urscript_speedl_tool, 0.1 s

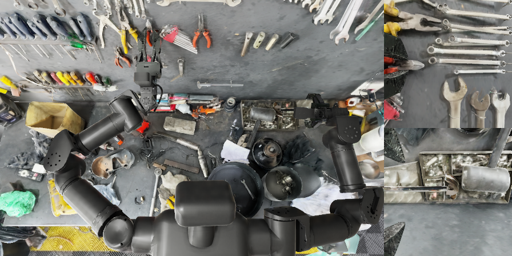R 534 1057 481, 1 88 48, 1 -48 88, 95. L -155 666 609, 1 -36 93, 100 0 -1, 19. Camera 1273, -1 94 34, 100 1 0

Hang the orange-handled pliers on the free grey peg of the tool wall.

speedl(in_tool([0.000, 0.000, 0.000, 0.00, 0.00, 0.00]), a=5) # right
rq_move(0) # right
speedl(in_tool([-0.009, -0.001, 0.006, 0.01, -0.11, 0.00]), a=5) # left
rq_move(255) # left
